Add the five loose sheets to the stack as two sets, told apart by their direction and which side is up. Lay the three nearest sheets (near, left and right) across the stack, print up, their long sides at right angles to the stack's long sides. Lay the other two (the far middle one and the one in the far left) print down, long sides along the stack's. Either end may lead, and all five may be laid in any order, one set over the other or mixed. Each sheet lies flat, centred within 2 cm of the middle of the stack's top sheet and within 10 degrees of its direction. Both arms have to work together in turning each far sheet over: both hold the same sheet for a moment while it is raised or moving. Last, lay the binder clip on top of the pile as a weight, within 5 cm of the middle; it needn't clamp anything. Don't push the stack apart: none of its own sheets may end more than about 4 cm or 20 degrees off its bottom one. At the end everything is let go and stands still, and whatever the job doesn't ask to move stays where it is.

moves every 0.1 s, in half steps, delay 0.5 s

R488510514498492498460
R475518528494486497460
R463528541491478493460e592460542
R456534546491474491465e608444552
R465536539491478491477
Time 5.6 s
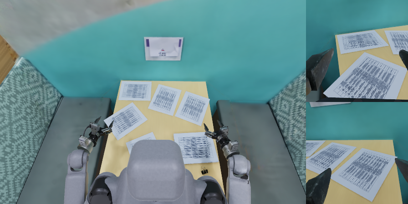C555 R587741378476525594597498525084e598752225 L426736384531520593595501468088e404753231

R467538537491478493488
R461540542491474493500e582446570
R467538539491478493500e578438566
R471544536489478491500
R465548539489476493500
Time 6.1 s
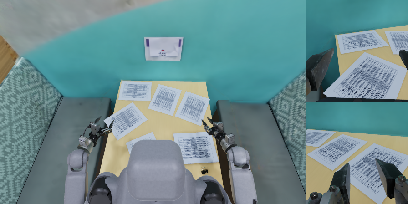C555 R579747386463532587591495541029e612745234 L426736384531520593595501468088e404753231

R471540538491478493500
R471542536491478493500e543448583
R469548539491476493500e533456592
R476548533491478491500
R475546536493478491500
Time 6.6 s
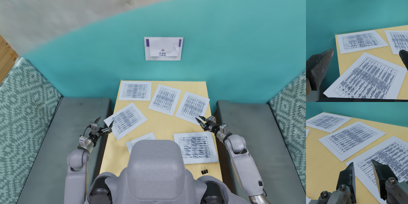C555 R570758396447542573579495561026e628733253 L426736384531520593595501468088e404753231

R471546538493476493500
R473542536491480495500
R477538535494482497500
R476536531494482497500
R480534529494486497500
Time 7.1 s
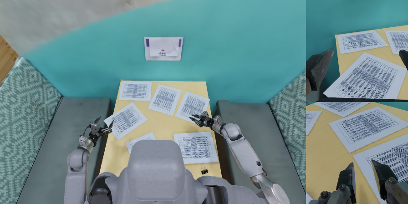C555 R563769402437551559566495575026e633729271 L426736384531520593595501468088e404753231

R483524524496488497500
R488514518498492498500
R490512513498494498500
R491514511498492498500
R491512509498494498500
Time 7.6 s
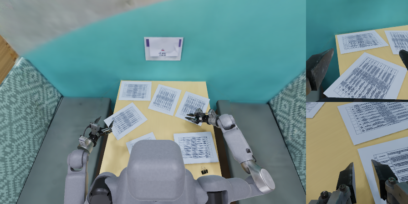C555 R557780409431558543552499585026e628735287 L426736384531520593595501468088e404753231

R493510511500496498500
R493510507500494500500
R491512507498494500500
R493512509498496498500
R495504507
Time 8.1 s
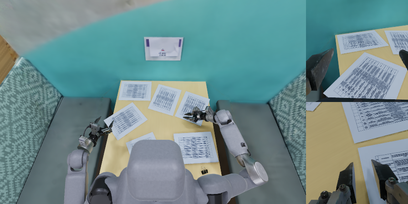C555 R555784412429560537546500589026e625737295 L426736384531520593595501468088e404753231

hold
hold
hold
hold
R498518500
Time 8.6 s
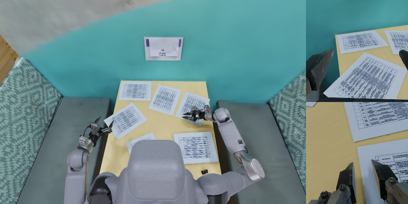C555 R554787413428561534543500590026e623738299 L426736384531520593595501468088e404753231

R496534501
R498546498
R497550496
R500542498
R499536496
R502520498498498500473
R502510498498498500473
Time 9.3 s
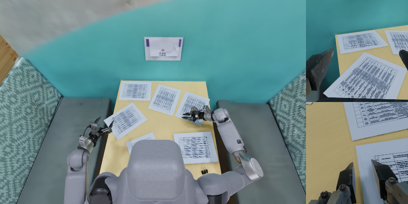C555 R553791414428561534542500591026e622739300 L426736384531520593595501468088e404753231

R502508498498500500483
R502506498500502500492
R502506498500502500492
R501506496498500500492
R501486496
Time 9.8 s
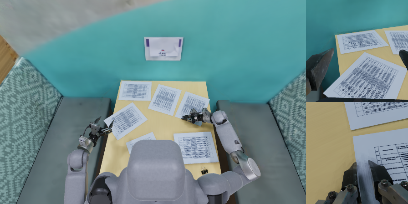C555 R553797414428561533542500591008e620741300 L426736384531520593595501468088e404753231

R502466498
R502448502
R499434508
R499454508
R499474506
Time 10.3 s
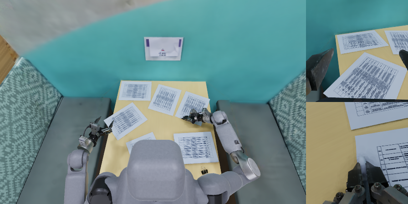C555 R553797413428561533542501591008e620741300 L426736384531520593595501468088e404753231

R499488504
R499490504
R499490504
R499490504
R499490504
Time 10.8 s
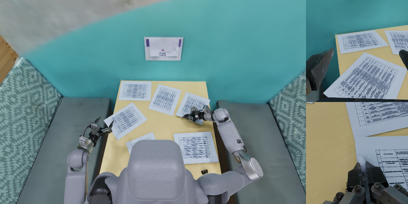C555 R554789413428561532542501591008e622738300 L426736384531520593595501468088e404753231

R500492502
R500496502
hold
hold
hold
hold
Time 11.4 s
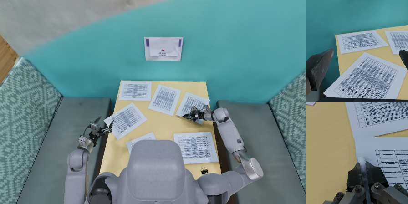C555 R553788413428561533542501591009e622738300 L426736384531520593595501468088e404753231

R499474490499496496492
R497446480497492494492
R493412475497488490492
R492398471494486487492
R491392463496482486492
R494394456496482488492
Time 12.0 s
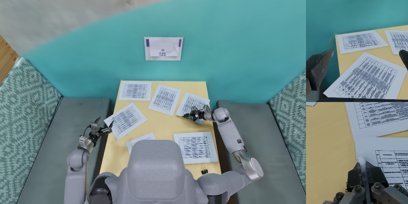C555 R553787413428561532542502591009e623736301 L426736384531520593595501468088e404753231

R502410437499482496492
R506420425502480502492e540434468
R516454421503480504492e541438456
R520482425503480504492
R516496423501478506492
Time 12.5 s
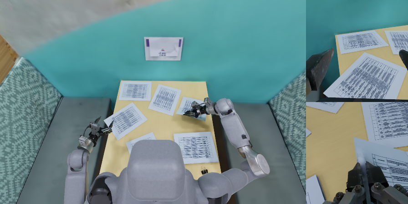C555 R552763403431570519530504595009e628726302 L426736384531520593595501468088e404753231

R516508425501480506492
R516514427503482506492e523464448
R516520423501482506492e521458449
R513520450498490502492
R510526452498494500492
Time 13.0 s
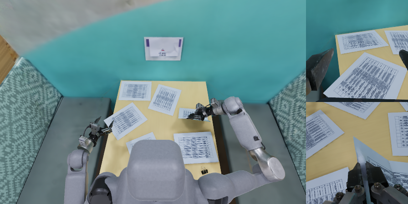C555 R554751385425565507512502599009e635715294 L426736384531520593595501468088e404753231

R504530439500492502492
R508538424498490500492
R505528449498494500492
R504532453
R502538443
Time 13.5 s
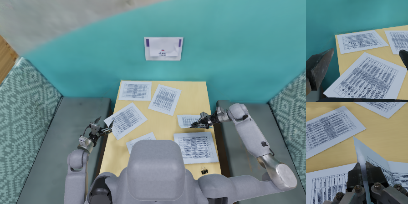C555 R557753370421561500499499600009e639707283 L426736384531520593595501468088e404753231

R504550427
R503534449
R504536451
R501540447
R503552429
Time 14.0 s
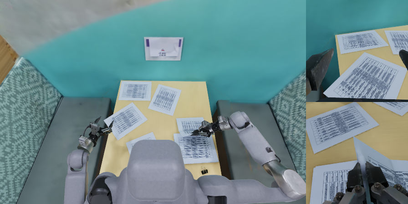C555 R558760359420561498496498600009e641699275 L426736384531520593595501468088e404753231

R502534451
R502534451
R501540445
R503552429
R502534451
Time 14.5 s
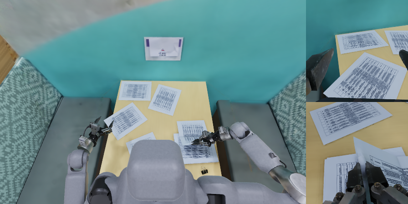C555 R559769347421561498496498600009e642689268 L426736384531520593595501468088e404753231

R502532451
R503540445
R503548433
R502546439
R501544445
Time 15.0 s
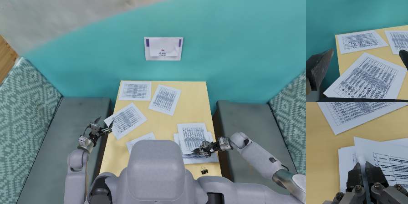C555 R560777335421561497496499600009e641681266 L426736384531520593595501468088e404753231

R500540456
R499534466
R497518480496500501518
R499508490496500501518
R499502494498500500515
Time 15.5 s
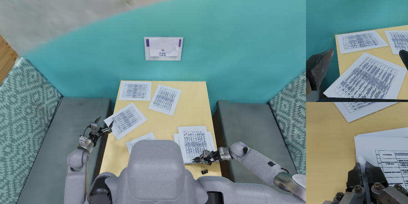C555 R560787324421561498496498600009e640677265 L426736384531520593595501468088e404753231

R499502496500500500506
R499502496
R499502494
R499500494
hold
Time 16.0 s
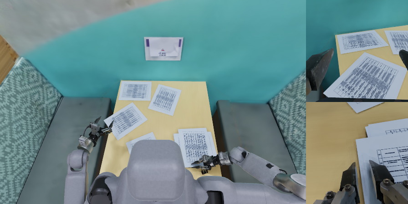C555 R561791321421561497496500600025e641678266 L426736384531520593595501468088e404753231

R500482498
R500464500
R500452502
R501450506
R501468506
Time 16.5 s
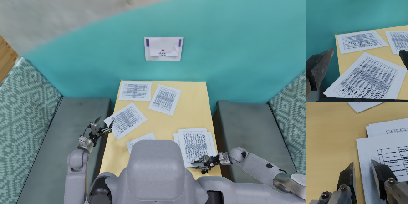C555 R560791320421561497496500600026e640676265 L426736384531520593595501468088e404753231

R501488506
R499496504
R501498504
R501498504
hold
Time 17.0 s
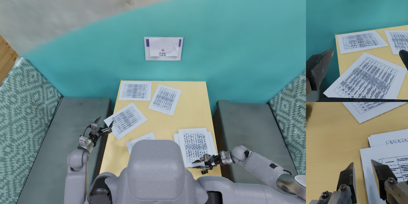C555 R560782319421561496496501600026e639671263 L426736384531520593595501468088e404753231

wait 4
R486498514500508500500
R471496528500516500500
R452492537500522502500
R443492544500526502500
R450492531500520502500
R450492531500520502500
R447496541498524502500
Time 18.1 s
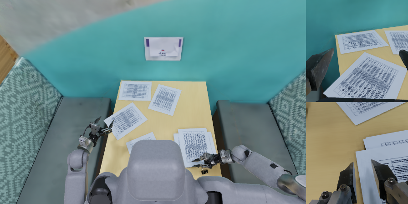C555 R558782323421562501502500600026e639670263 L426736384531520593595501468088e404753231

R446494534498520502500
R446494535500522502500
R441494542502526502500
R446494534501520504500
R444494534501520504500
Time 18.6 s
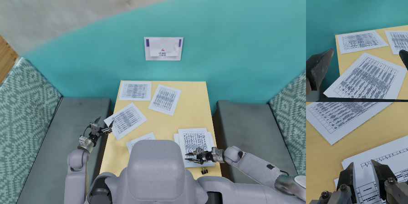C555 R547781334424562519525500597026e639673263 L426736384531520593595501468088e404753231

R443498544500526502500
R442494532501520504500
R442494534503520504500
R441498544500524502500
R442496534501520504500
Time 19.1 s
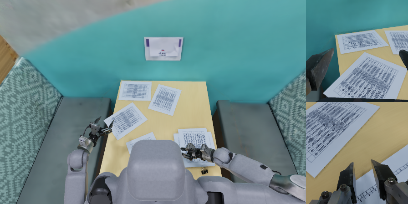C555 R536781345430562536546500589026e641683267 L426736384531520593595501468088e404753231

R443496538503520504500
R441502542500526502500
R440498534501520504500e462624533
R438498535501520504500e450626535
R443508542501526504500
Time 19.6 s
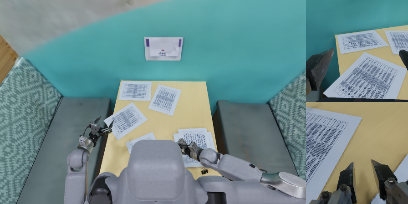C555 R523781356439561550564500577026e640703274 L426736384531520593595501468088e404753231

R442506534499520504500
R449510527499518504500
R456508530500520502500e441564554
R457512522498516502500e447546558
R462506521500510502500
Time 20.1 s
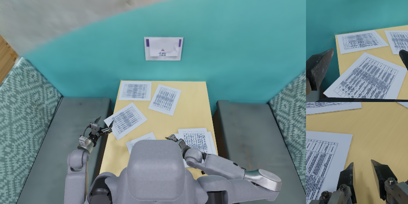C555 R512783367453561564580499561026e631729283 L426736384531520593595501468088e404753231

R476504515500508500500
R481506511500508500500e477508537
R481506509500506500500e484496543
R483506508500504500500
R483504508500504500500
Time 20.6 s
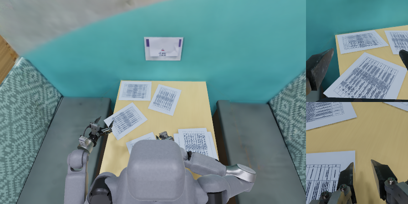C555 R503785375462561570588500548026e618747294 L426736384531520593595501468088e404753231

R485504508500506500500
R485504506500506500500e484496534
R486506504e491486538
R492502503
R496502499
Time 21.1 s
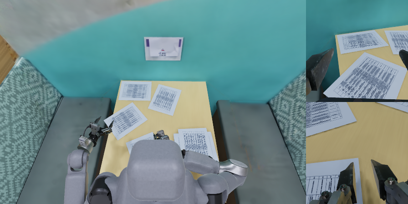C555 R499786378467561572591500542026e612749302 L426736384531520593595501468088e404753231

R498502498
hold
hold
R497502496
hold
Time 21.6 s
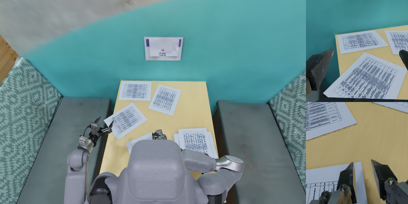C555 R497786379469561573592500540026e609749306 L426736384531520593595501468088e404753231

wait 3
R500516498
R498534498
R499550494
R501552494
R501542494
R501536496
R502520498498500500474e503494504
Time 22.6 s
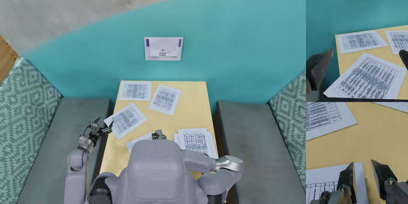C555 R497789379468560573592500540026e609750306 L426736384531520593595501468088e404753231

R502510498498500500474e503494506
R504506499500500500483
R504506499500500500492
R504506499500500498492
R504504499498500498492
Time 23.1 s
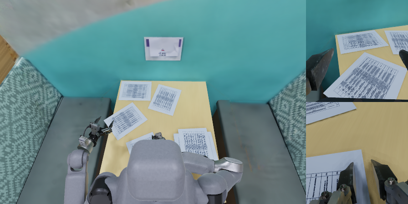C555 R496797378468560573592501540017e609751304 L426736384531520593595501468088e404753231

R502484500
R502462500
R500446502
R497436506
R497456506
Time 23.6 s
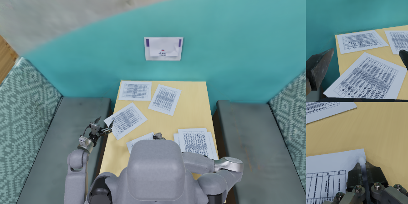C555 R497797378468561573592501540009e610750305 L426736384531520593595501468088e404753231

R495476507
R497490504
R497490504
R497490504
R497490504
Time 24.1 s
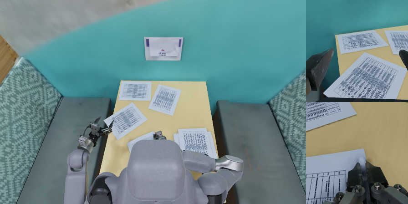C555 R497789378469562572592500540009e610749307 L426736384531520593595501468088e404753231

R498492502
R498496500
hold
hold
hold
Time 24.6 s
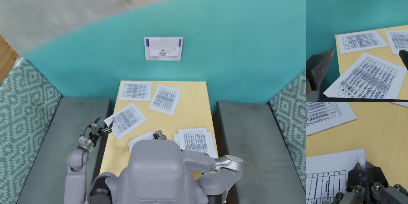C555 R497788378468562572592500540009e610749307 L426736384531520593595501468088e404753231

R514474500500504500492
R531448502500506500492
R539432507502506502492 L515502506498500500460e471476498
R543432508504506501492 L532506512498502498460e458470506
R545434506502506500492e530458510 L546510512496504499460
R529458504e521462517 L527508506496502499465
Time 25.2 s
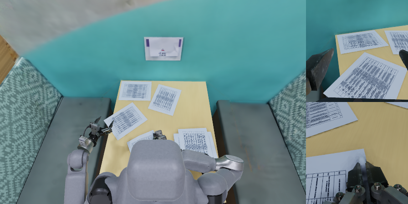C555 R498787378469562572592501539009e611748307 L426736384531520593595501468088e402752231

R533456508504506499492 L542502514498504498477e461480521
R545458502500506500492 L558508523496504497488e447474537
R553446505502508500492 L576514524493508495500
R539460507504506499492 L551508515496506497500
R541470505502506500492e532454496 L551506517497504494500e459480542
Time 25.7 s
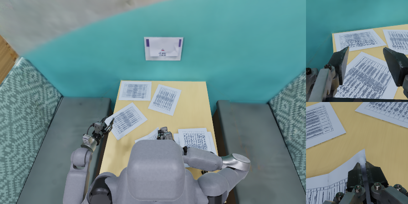C555 R507772379472561574594501534009e616742307 L432737386532522592595499468038e397749234

R557474502500510500492e539444489 L560510524495504493500e447472556
R570466507502512498492 L572516525493508495500
R547476504500508498492 L547510518496504497500
R551484505502510500492 L549510518496504497500e469484555
R563494504502512500492 L560514524495504495500e465480571
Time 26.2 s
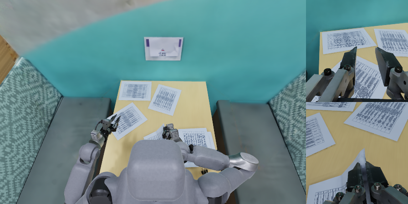C555 R517763379476561575596502529009e622734306 L444739391535524591594493466027e388747244

R575498502500514498492 L568518527495506495500
R553500501500510500492 L549514518495506495500
R553506501500510500492 L549512518496504497500e492500558
R564514499498512500492 L556516525496504497500e495504571
R575516500500514498492 L568520527496506497500
